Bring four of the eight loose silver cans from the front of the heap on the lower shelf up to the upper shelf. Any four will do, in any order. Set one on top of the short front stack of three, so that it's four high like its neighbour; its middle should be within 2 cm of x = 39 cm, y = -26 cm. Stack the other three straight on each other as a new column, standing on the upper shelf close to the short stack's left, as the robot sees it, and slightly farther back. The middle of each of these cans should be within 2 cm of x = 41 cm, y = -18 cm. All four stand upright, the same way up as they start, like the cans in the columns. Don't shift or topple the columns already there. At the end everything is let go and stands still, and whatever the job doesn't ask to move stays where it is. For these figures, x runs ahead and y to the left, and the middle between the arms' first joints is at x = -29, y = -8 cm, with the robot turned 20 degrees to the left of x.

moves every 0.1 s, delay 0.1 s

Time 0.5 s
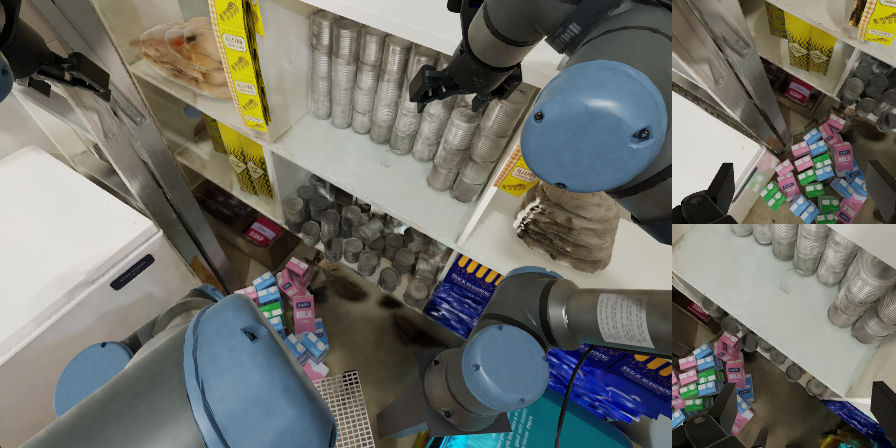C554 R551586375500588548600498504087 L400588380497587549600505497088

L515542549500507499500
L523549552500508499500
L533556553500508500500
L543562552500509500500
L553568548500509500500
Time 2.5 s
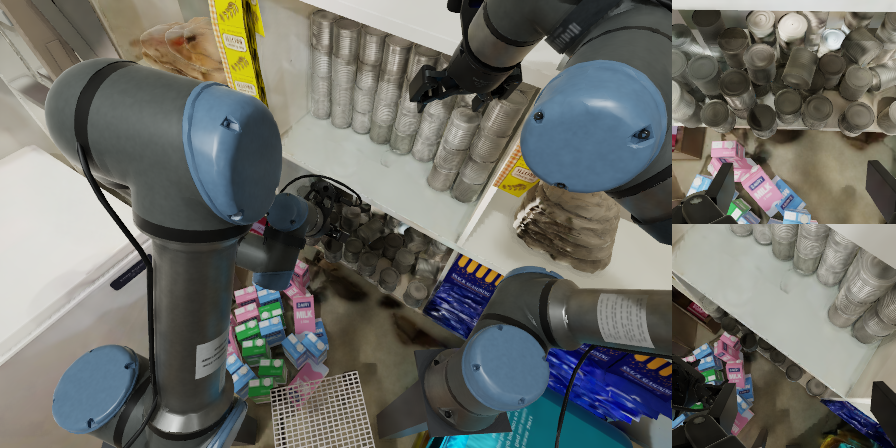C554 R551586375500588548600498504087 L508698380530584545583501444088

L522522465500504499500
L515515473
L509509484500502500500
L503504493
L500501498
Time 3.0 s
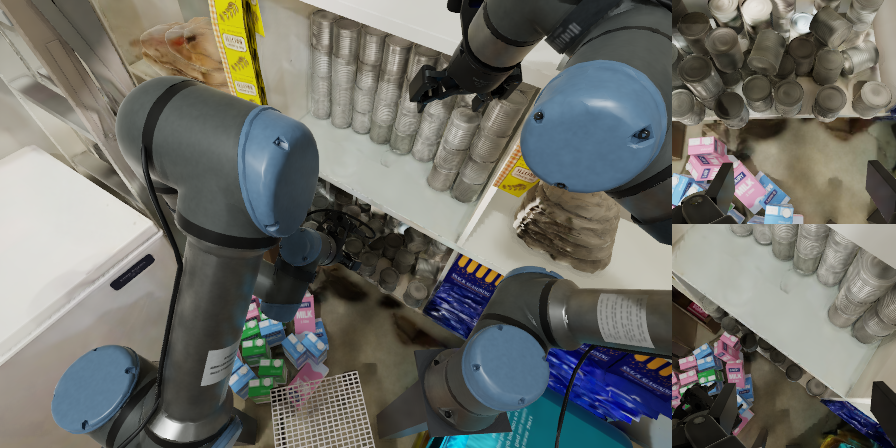C554 R551586375500588548600498504087 L513704371532584544581500441088

hold
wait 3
L502501503
L508506511502499499500
L516513522504499499500
L525521531506499499500
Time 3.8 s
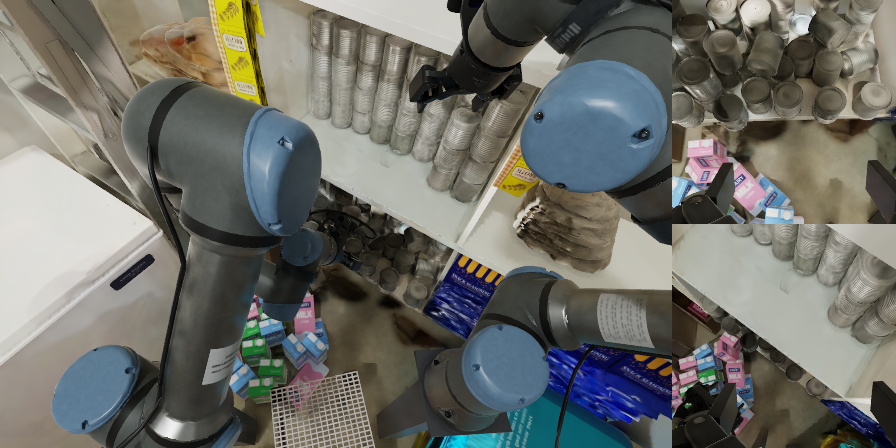C554 R551586375500588548600498504087 L516706376532582547581501442088

L532529538507500499500
L539538542509499498500
L543547542510499497500
L546554539511498496500
L547562533511498495500
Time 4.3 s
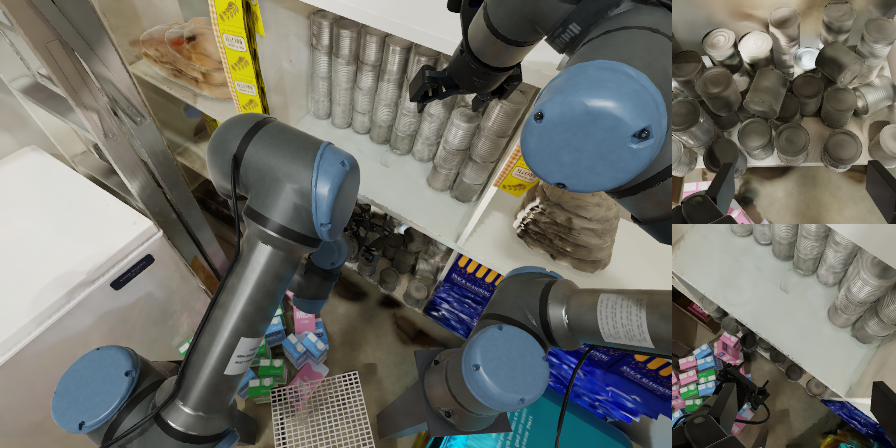C554 R551586375500588548600498504087 L533722392535574557582506443088

L546568524512498494500
L543573515512498493500
L537576503512498493500
L531577493511498492500
L523574484511498492500
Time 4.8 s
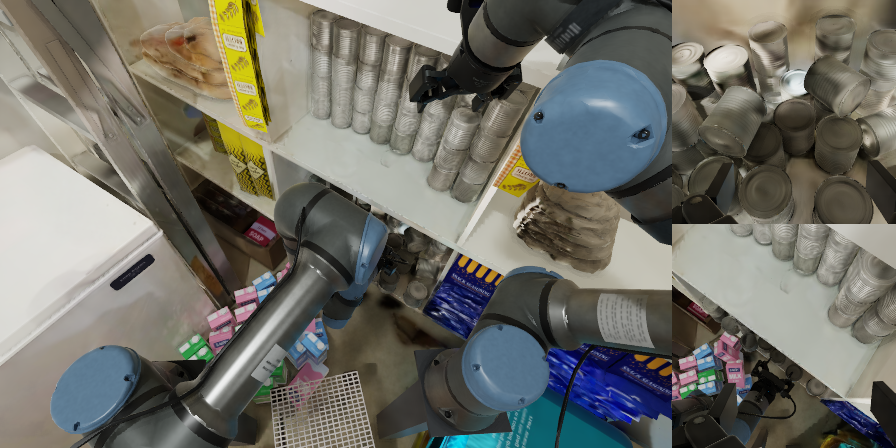C554 R551586375500588548600498504087 L551754398540558571585507447088

L516570477510498492500
L508565471509498492500
L502557469507498492500
L497549469506499493500
L495539472505499494500
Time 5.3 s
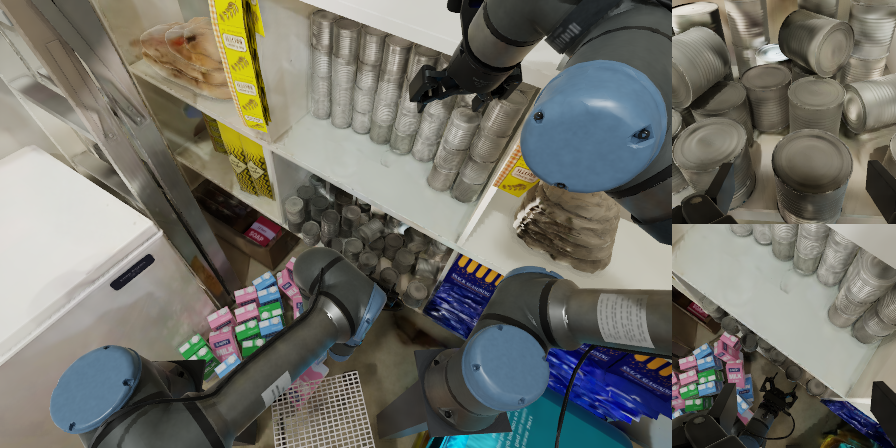C554 R551586375500588548600498504087 L555784385545541579587502450088

L494528478504499496500
L495518485502499497500
L497508493
L499503497
hold
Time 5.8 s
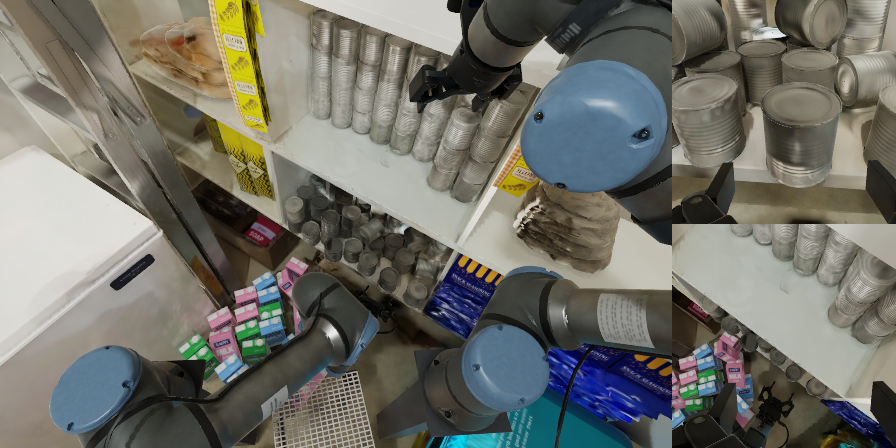C554 R551586375500588548600498504087 L553789381545538581587500451088

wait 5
L504502504
L507504508
L509505511
L508506512
L507506513
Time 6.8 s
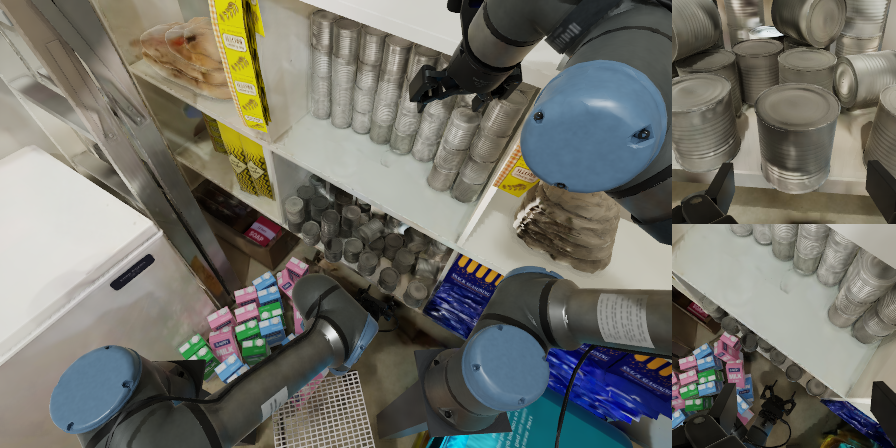C554 R551586375500588548600498504087 L556791384545538581587500451088

L507506513
L506506513
L506506513
L504504509
L504504507
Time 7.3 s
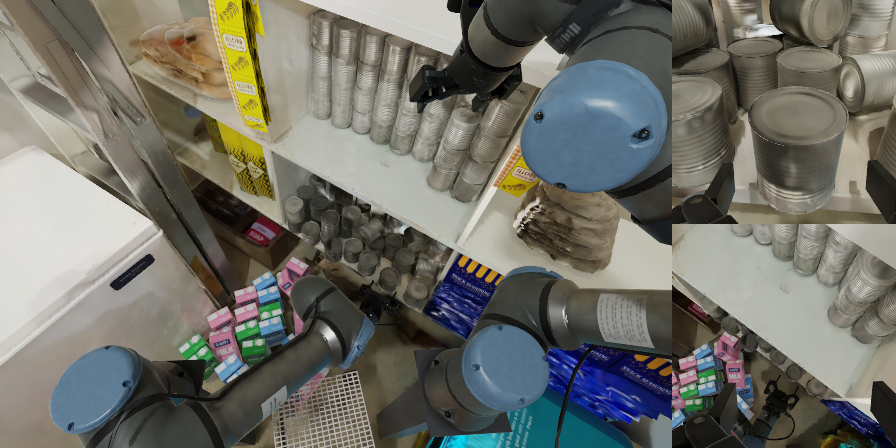C554 R551586375500588548600498504087 L559793389545538581587500451088

L504504507
L504504509
L503504508
L503503508
L503504508
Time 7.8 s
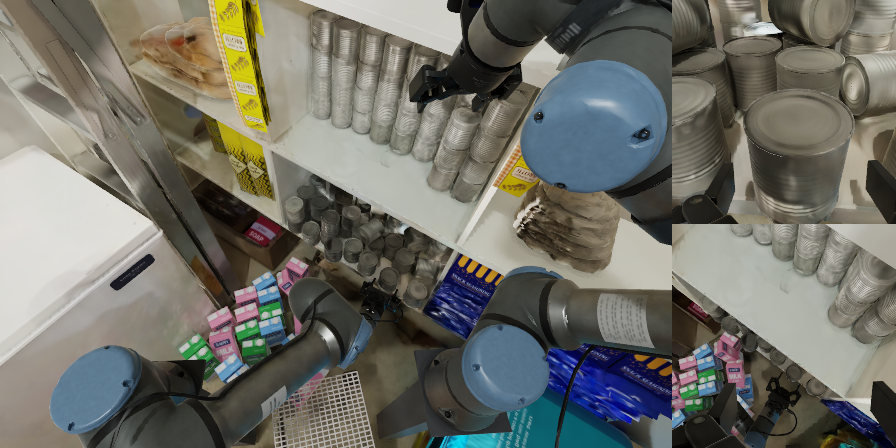C554 R551586375500588548600498504087 L561795392545538581587500451088

L502503507
L502503506
L502502505
L502502505
L501503505
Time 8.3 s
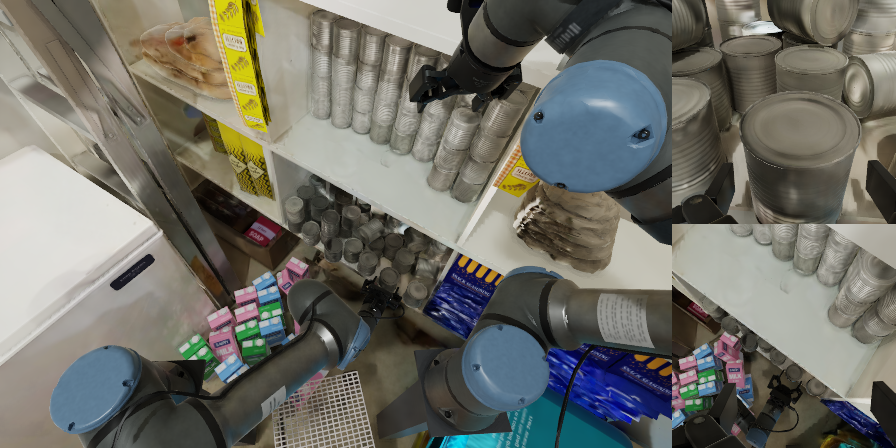C554 R551586375500588548600498504087 L562796394545538581587500451088

L501503505
L501502504
L501501503
L501501503
L501502503
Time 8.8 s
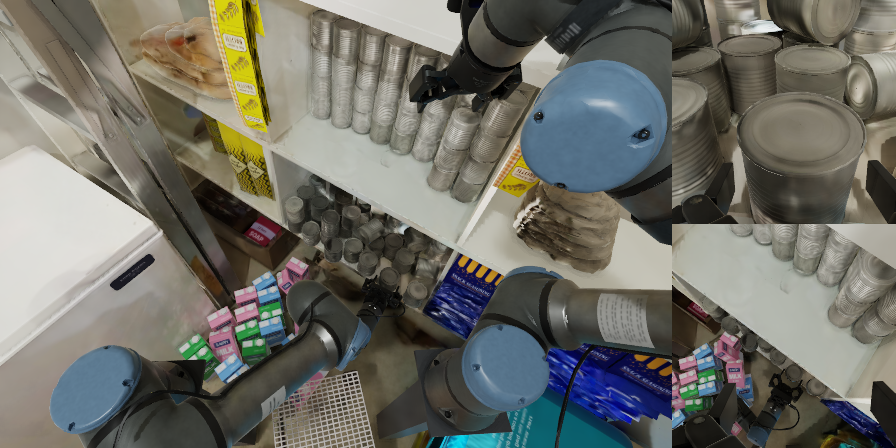C554 R551586375500588548600498504087 L563797395545538581587500451088

L501502503
L500502503
L500501503
L500501503
L501501503
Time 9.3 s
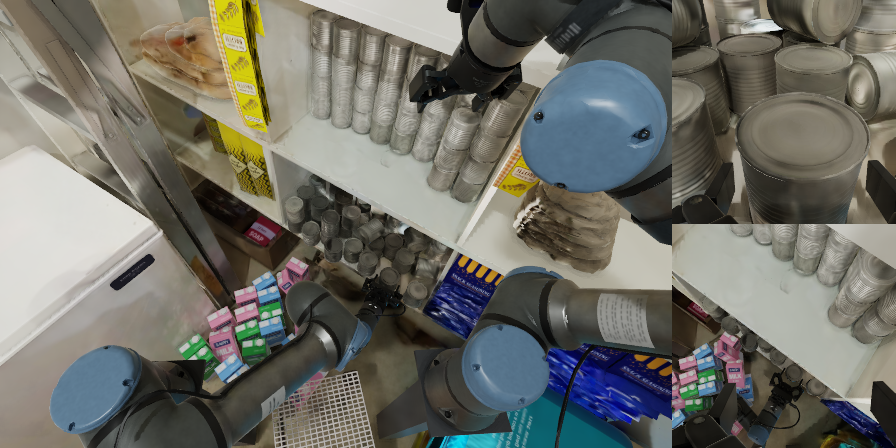C554 R551586375500588548600498504087 L564797396545538581587500451088

L501502503
L501502503
L500501503
L500501503
L500501503500500500460
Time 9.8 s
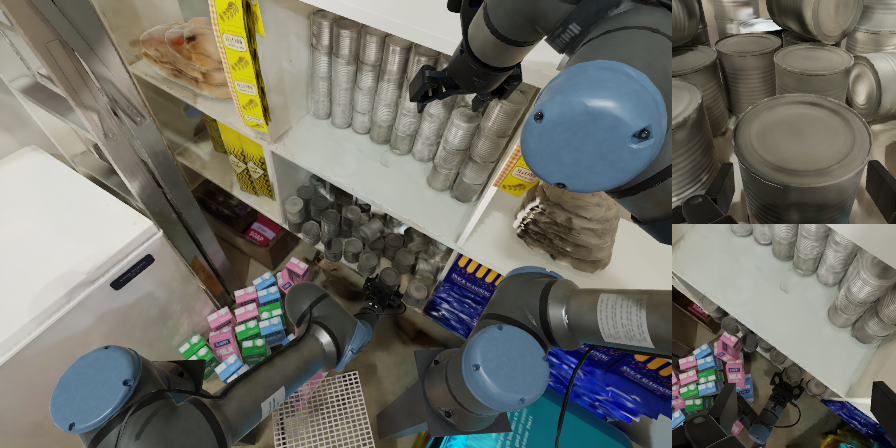C554 R551586375500588548600498504087 L564798397545538581587500451088

L501501503500500500460
L500501502500500500460
L500501501500500500466
L499501500500500500466
L499501500500500500466
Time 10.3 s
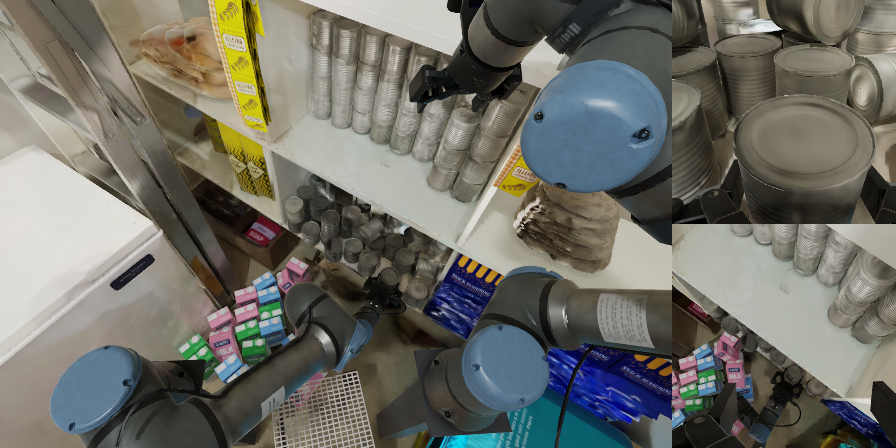C554 R551586375500588548600498504087 L565798398546537581587500451075

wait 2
L497497497
L495493493
L494490490
L496486490
L497486490
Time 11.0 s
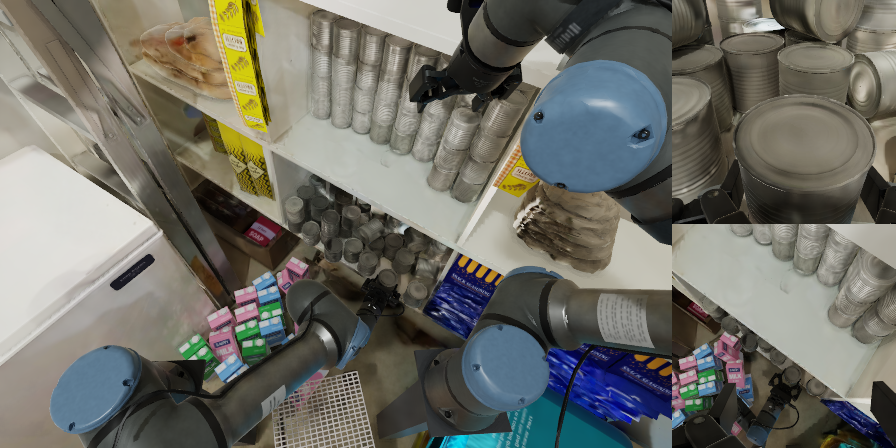C554 R551586375500588548600498504087 L562795394545538581587500451075

L497486490
L496487490
L496487489
L496487489
L497487489
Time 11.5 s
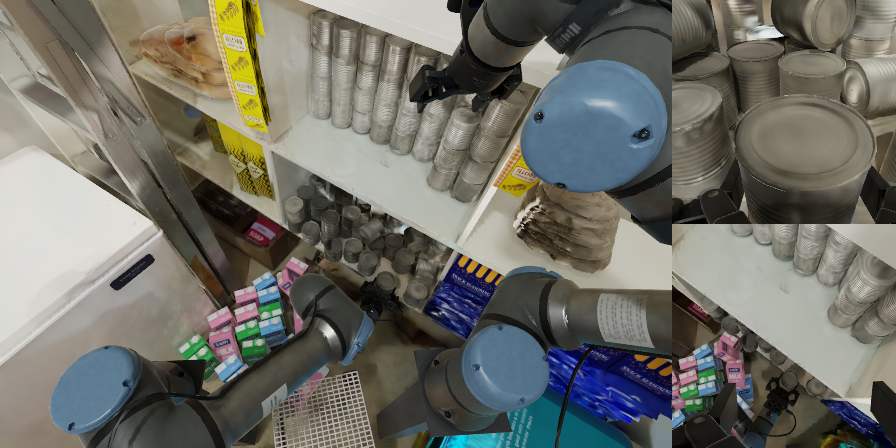C554 R551586375500588548600498504087 L559792389545538581587500451075

L499490494
L501494498
L502496501
L502496501
L502497501
L502497501
L502497501
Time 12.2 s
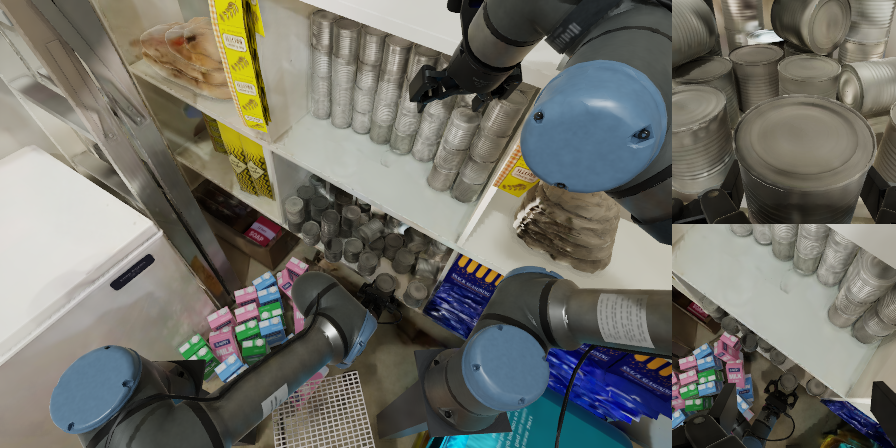C554 R551586375500588548600498504087 L558790388545538581587500451075

L501498500
hold
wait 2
L500498502500501501490
L502493506499502502490
L505485513498505504490
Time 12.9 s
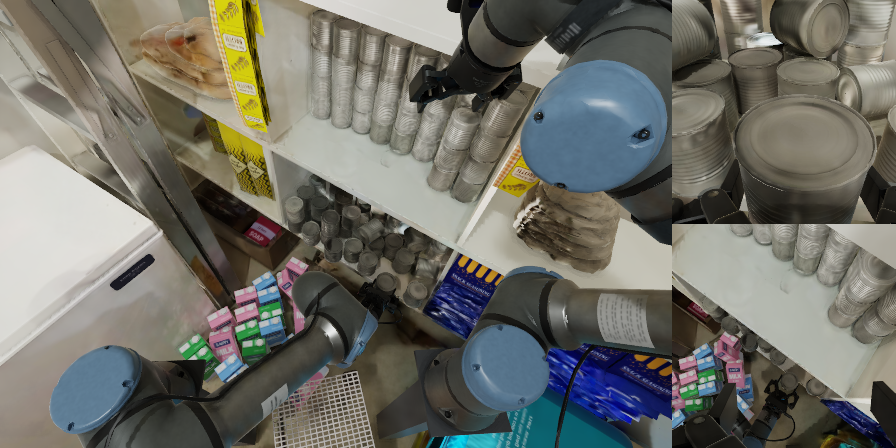C554 R551586375500588548600498504087 L559789388546538580587501450075

L506476519497507506490
L505467524497509507490
L503458526497511507490
L500450526496513507490
L495442523495515508490
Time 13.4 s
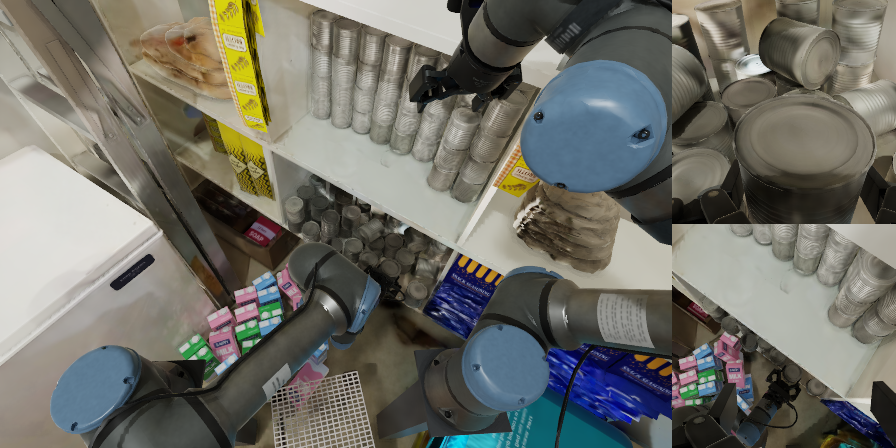C554 R551586375500588548600498504087 L561771399554548569576507436075

L489434518495516507490
L482426511496517506490
L476420503496518504490
L471415493496519502490
L467412483496519500490
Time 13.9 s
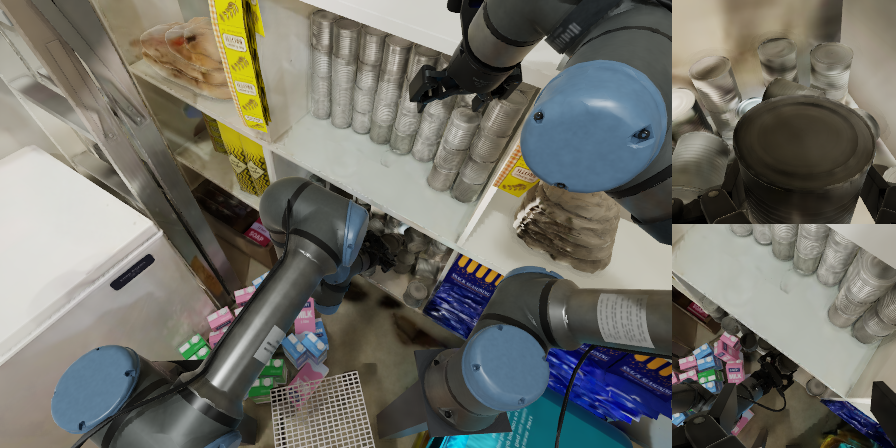C554 R551586375500588548600498504087 L552736401567556549555507417075

L464410472497518498490
L463410463498517496490
L464412455499515494490
L467415450500514493490
L470421447500513492490
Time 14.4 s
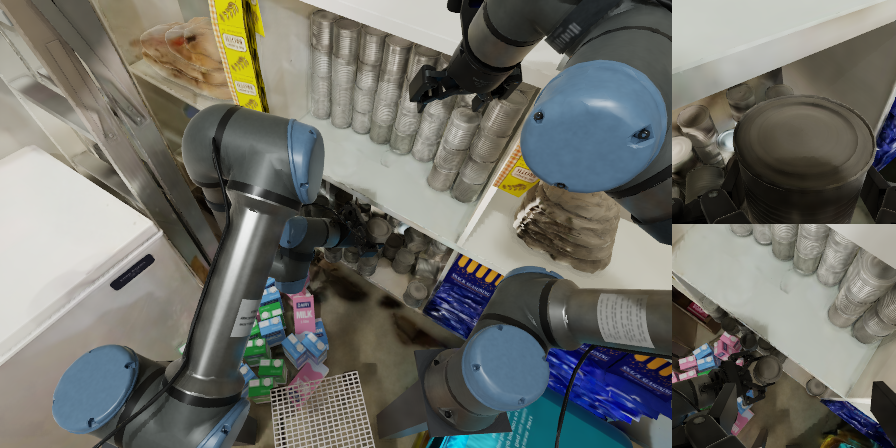C554 R551586375500588548600498504087 L536696382581552529533501406075

L474428447501511492490
L478437448501509492490
L482445453502507492490
L486456461502506493490
L490468471502504495490
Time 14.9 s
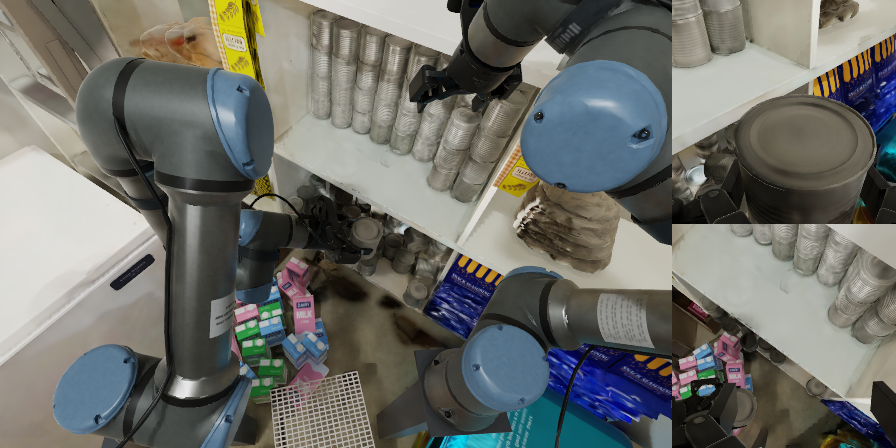C554 R551586375500588548600498504087 L526670362589541519521500402075

L494481482501502497490
L497492492
L499499498
L500500500
hold
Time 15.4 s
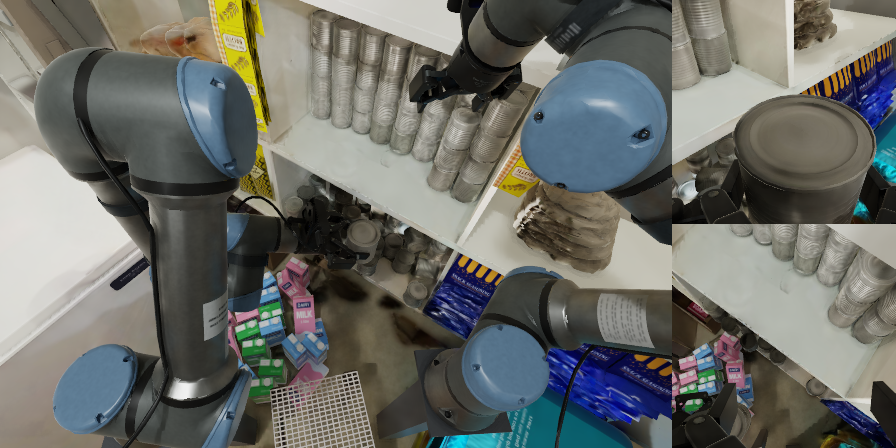C554 R551586375500588548600498504087 L525667358590539518520500402075

hold
L501501504
L504504516
L509508534
L515511551
L520512564
L525512574
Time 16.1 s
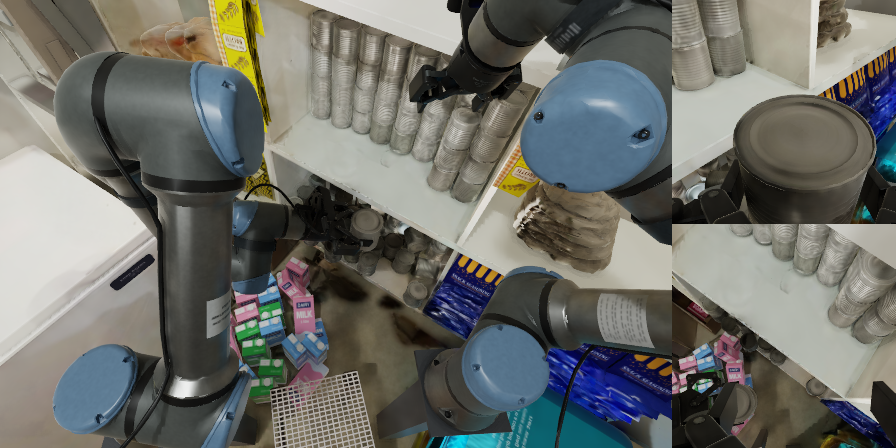C554 R551586375500588548600498504087 L530670374590539518520500402075

L530511580
L534509583
L538505582
L539502580500501499490
L540498573
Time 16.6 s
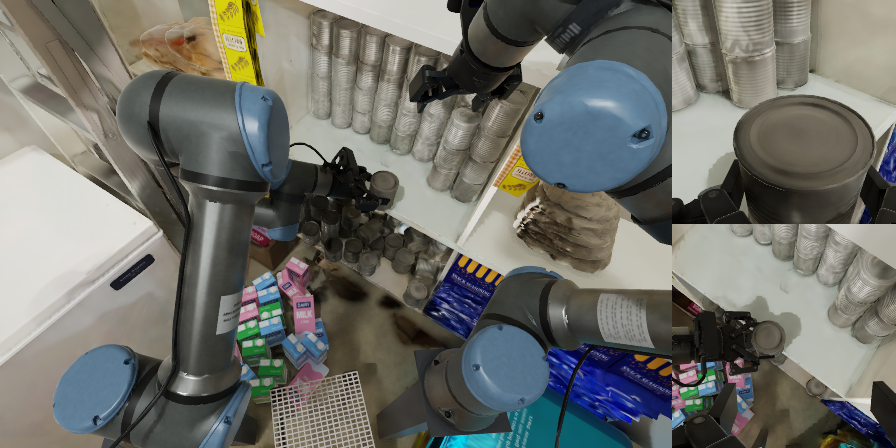C554 R551586375500588548600498504087 L548673414591539518519500402075

L538496565
L536494554
L531494544
L524495531
L515497519500500499490
